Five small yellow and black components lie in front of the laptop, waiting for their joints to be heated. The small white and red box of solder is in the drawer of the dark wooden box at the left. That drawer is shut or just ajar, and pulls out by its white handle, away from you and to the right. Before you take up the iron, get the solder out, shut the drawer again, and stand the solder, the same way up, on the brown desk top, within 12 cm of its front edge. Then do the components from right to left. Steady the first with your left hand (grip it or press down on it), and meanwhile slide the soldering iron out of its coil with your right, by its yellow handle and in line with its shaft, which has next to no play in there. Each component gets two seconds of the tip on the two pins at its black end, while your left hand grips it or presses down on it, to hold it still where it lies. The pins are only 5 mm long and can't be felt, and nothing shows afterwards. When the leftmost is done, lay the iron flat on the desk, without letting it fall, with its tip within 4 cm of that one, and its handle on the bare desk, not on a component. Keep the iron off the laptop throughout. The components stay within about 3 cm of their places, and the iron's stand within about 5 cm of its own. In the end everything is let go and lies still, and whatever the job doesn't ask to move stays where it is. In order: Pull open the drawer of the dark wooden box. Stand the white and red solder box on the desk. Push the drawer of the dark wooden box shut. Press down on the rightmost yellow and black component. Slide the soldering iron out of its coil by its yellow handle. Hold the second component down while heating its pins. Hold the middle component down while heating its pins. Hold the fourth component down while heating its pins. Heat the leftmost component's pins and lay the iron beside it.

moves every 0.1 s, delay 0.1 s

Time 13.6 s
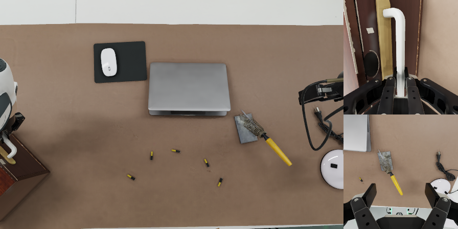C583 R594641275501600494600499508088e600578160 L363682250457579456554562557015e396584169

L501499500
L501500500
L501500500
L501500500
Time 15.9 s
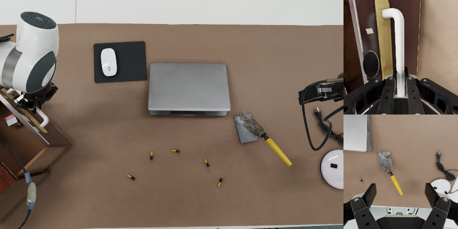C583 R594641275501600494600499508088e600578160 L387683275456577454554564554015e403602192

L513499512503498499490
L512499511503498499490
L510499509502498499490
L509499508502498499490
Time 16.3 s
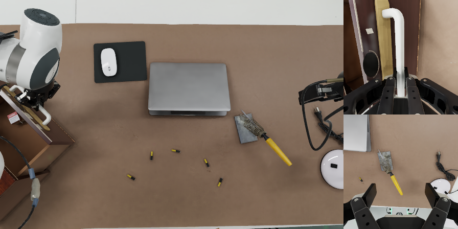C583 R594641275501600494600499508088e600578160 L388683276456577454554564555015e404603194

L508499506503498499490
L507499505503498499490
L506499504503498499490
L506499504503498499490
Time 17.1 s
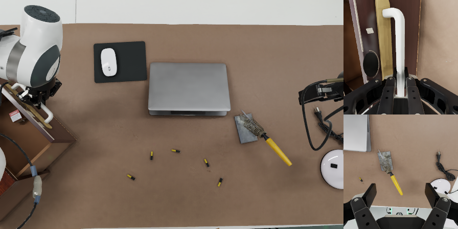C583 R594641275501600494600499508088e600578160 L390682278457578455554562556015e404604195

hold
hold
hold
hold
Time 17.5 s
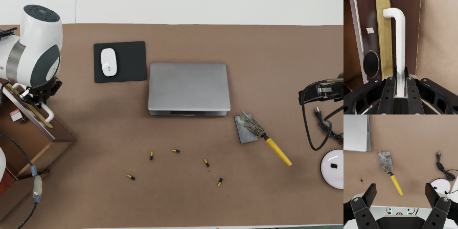C583 R594641275501600494600499508088e600578160 L391682278458579455554562557015e404604195

L500500499499500500520
L499500499499500500520
L499500499499500500520
L498500499499501500512
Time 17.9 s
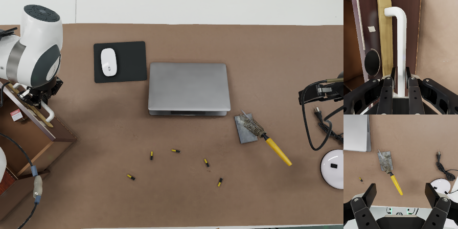C583 R594641275501600494600499508088e600578160 L391682278458579455554561558027e405604195

L496500499
L495500499
L495500499
L496500499
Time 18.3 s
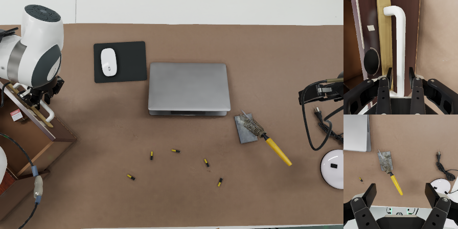C583 R594641275501600494600499508088e600578160 L391682279458579455554561558034e405604195

L497500499
L498500499
L498500499
L498501499
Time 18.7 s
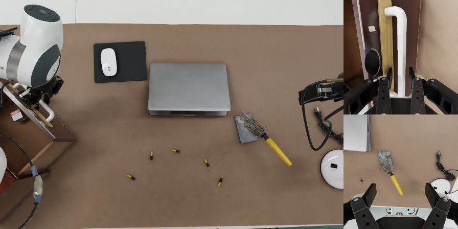C583 R594641275501600494600499508088e600578160 L391682278458579455554562557034e405604195

L498501499
L505488506
L511475512500502500500
L510466511500509497500
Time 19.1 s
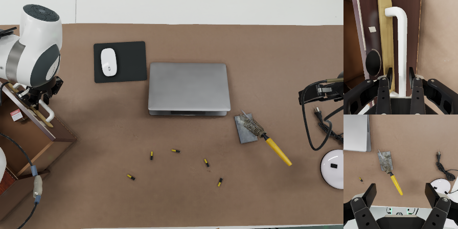C583 R594641275501600494600499508088e600578160 L391681278458579455555562556034e405604195

L508463510500517494500
L502465505500522492500
L498464498500524491500
L495464494501524491500
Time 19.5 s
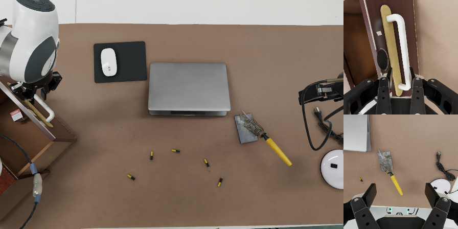C583 R594641275501600494600499508088e600578160 L393672281457581460567558546034e405603193

L493465490501525491500
L493467487501525491500
L493469486501526491500
L492473485501526491500
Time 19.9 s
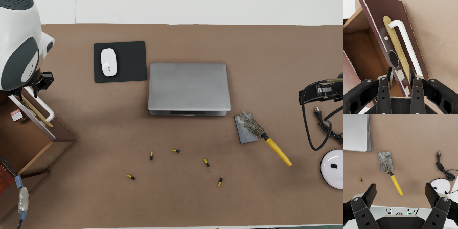C583 R594641275501600494600499508088e600578160 L391661282458586471584549524034e403595185

L491476485501526491500
L487484485500525491500
L485491485500525490500
L484498485500524489500
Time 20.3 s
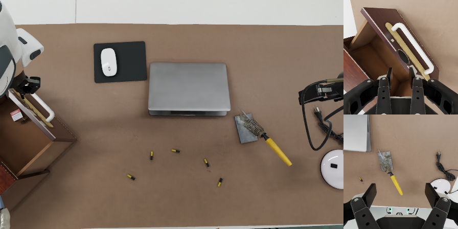C583 R594641275501600494600499508088e600578160 L387655280459589479591542503034e400589177

L483502485501524488500
L483502484501524488500
L484501484501524488500
L484500484501524488500
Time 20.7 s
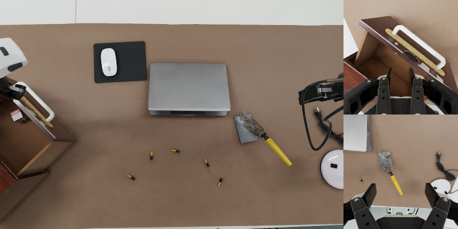C583 R594641275501600494600499508088e600578160 L380655279465593487592532479034e397585169

L484500484501524488500
L484500485501524488500
L484500485501524488500
L484500486502524489500
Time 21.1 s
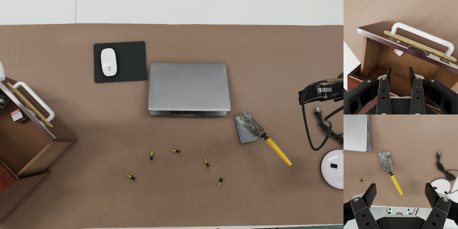C583 R594641275501600494600499508088e600578160 L373655277474596493587520455034e395582163

L484500487502523489500
L484499487502523488500
L484499487502523488500
L484499488502523488500
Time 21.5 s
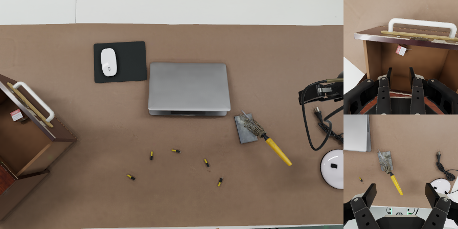C583 R594641275501600494600499508088e600578160 L366655275483599496575510434034e394580159

L484499489502523488500
L486508490502523489500
L486517491502522489500
L493530493502515492500
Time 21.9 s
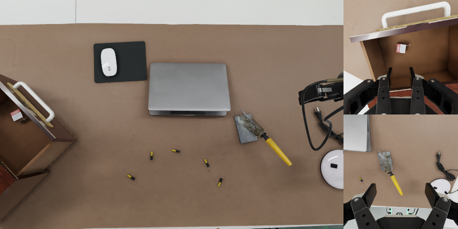C583 R594641275501600494600499508088e600578160 L359656273494600498557502418034e392580158

L499541496502508495500
L504548499502503497500
L507540501502501498500
L506541501503500498500
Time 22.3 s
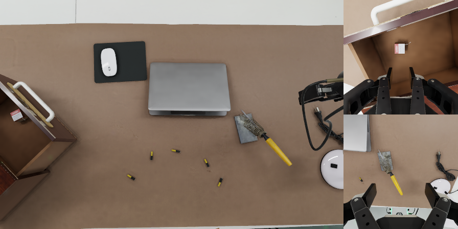C583 R594641275501600494600499508088e600578160 L357667271498600498548499412034e390580158

L506539502503500498500
L506538501503500498500
L506535501503499498500
L506525501503499498500
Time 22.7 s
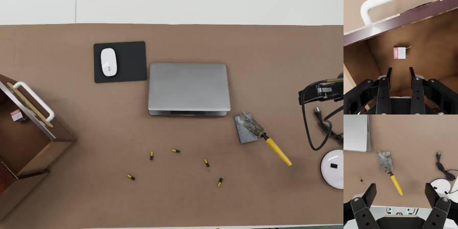C583 R594641275501600494600499508088e600578160 L357678271498600498547499412034e390581161

L506521501503499498500
L505517501503499498500
L505515501503499498500
L505514501502499498500
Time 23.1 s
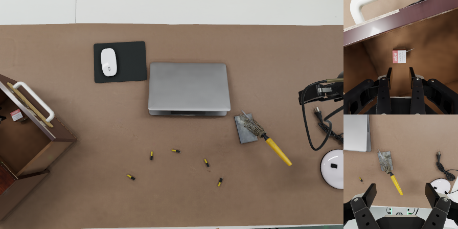C583 R594641275501600494600499508088e600578160 L357685271498600498547499412034e389582162

L505513502502499498500
L504513502503499498500
L504513503503499498500
L504513502503499499500
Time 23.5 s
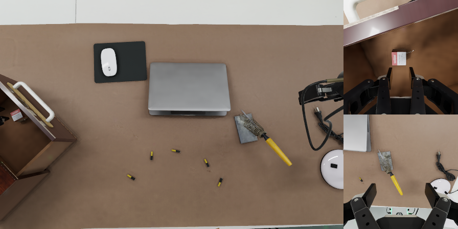C583 R594641275501600494600499508088e600578160 L357688271499600498547499412034e389582163

L504510501503499499500
L504506501503499499500
L504503501
L504502501
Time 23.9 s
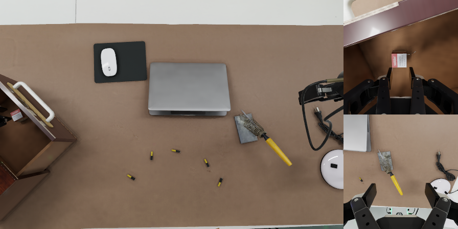C583 R594641275501600494600499508088e600578160 L357691271499600498547499412034e389583164

L504501501
L504501500
L504500499
L503499499
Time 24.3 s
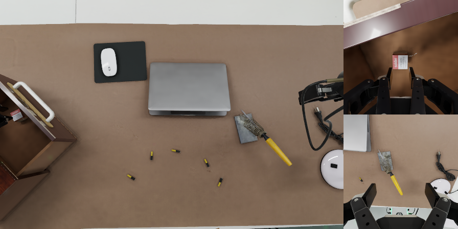C583 R594641275501600494600499508088e600578160 L358692272499600500548500412034e389583164

L502498498
L502497498
L501497498
L501497498
L501497498
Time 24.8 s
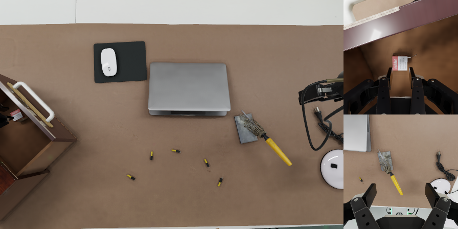C583 R594641275501600494600499508088e600578160 L358692272500600500548501412034e389583164

L500498498
hold
hold
hold
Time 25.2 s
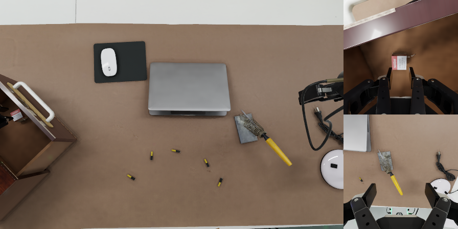C583 R594641275501600494600499508088e600578160 L358691272499600501548501412034e389582163

hold
hold
L501510502499500500526
L502520504499500500526
L502528504499500500526
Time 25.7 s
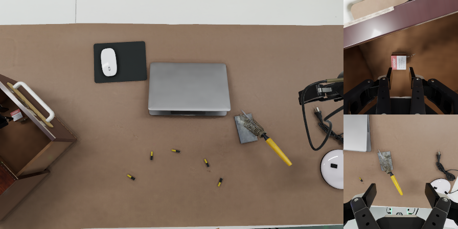C583 R594641275501600494600499508088e600578160 L359691271500600500548501412040e389582163

L500531506500500500514
L499531507
L498523508
L498519508
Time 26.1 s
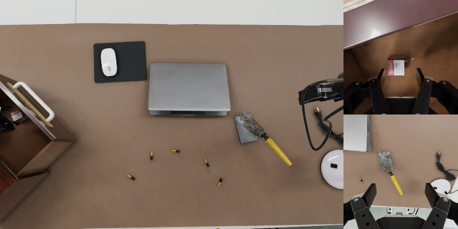C583 R594641275501600494600499508088e600578160 L359698271500600500548500412060e389583165

L498516508
L498516508
L498517507
L498518507
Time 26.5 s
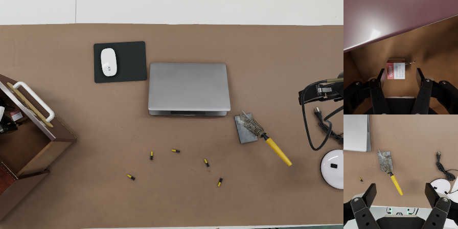C583 R594641275501600494600499508088e600578160 L359701271500600500548500412060e389584166

L498518507
L498516508
L498512508
L498510508
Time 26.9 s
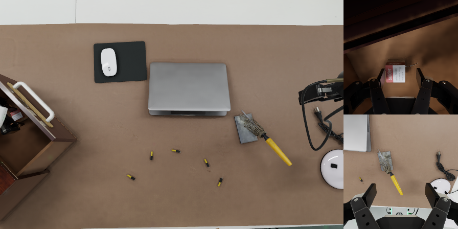C583 R594641275501600494600499508088e600578160 L359704271500600500548500412060e388584167

L498508507
L498507507
L498507507
L498507507
L499505506
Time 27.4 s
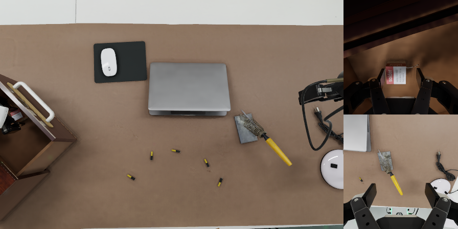C583 R594641275501600494600499508088e600578160 L359705271499600500548501412060e388584168

L499503506
L499499505
L499498504
L500497502
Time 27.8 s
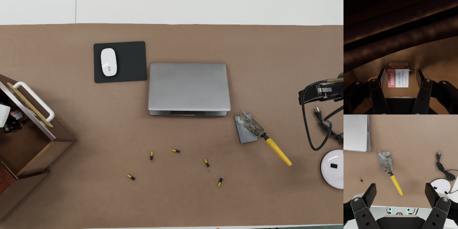C583 R594641275501600494600499508088e600578160 L359706272499600500548501412060e388585170

hold
hold
L501500498
L501500498
L501500498
